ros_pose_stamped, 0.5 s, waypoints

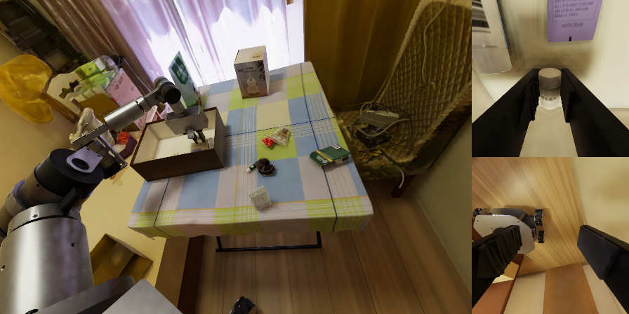R 440 -444 -1, -30 2 -95, 1 -100 -2, 72. L 664 633 26, 11 8 -99, -54 84 1, 23. Base. Head 35 54. Camera 291 27 596, 44 51 -74, 50 -82 -27
right_pose: {position: {x: 0.4398, y: -0.4444, z: -0.0011}, orientation: {x: -0.988, y: -0.009, z: 0.152, w: 0.009}}
right_gripper: {position: 0.0719}
left_pose: {position: {x: 0.6645, y: 0.6325, z: 0.0260}, orientation: {x: -0.279, y: 0.958, z: 0.022, w: 0.066}}
left_gripper: {position: 0.0230}
base: {forward: 0.0000, left: 0.0000, turn_left: 0.000}
head: {pan: 0.605, tilt: 0.951}

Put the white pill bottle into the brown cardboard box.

right_pose: {position: {x: 0.4395, y: -0.4446, z: -0.0011}, orientation: {x: -0.988, y: -0.008, z: 0.152, w: 0.010}}
left_pose: {position: {x: 0.6624, y: 0.6323, z: 0.0220}, orientation: {x: -0.279, y: 0.958, z: 0.024, w: 0.063}}
left_gripper: {position: 0.0363}
